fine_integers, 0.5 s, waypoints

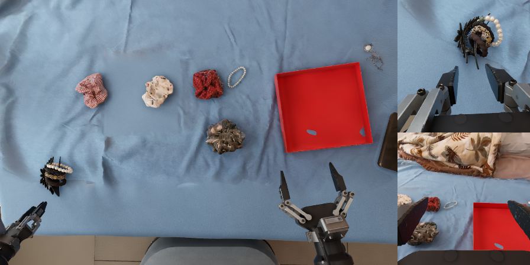R 421 -199 263, 95 17 -27, 18 -98 1, 100. L 292 469 100, 49 -1 -87, 41 -88 24, 35. Camera 459 -1 855, 5 4 -100, 1 -100 -4
42092,-19912,26337,-24179,-2362,-18306,10040,29240,46862,10048,28302,7034,7412,3507

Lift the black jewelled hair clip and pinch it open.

42092,-19912,26337,-24179,-2362,-18306,10040,30808,46860,7216,27865,7613,5065,3436
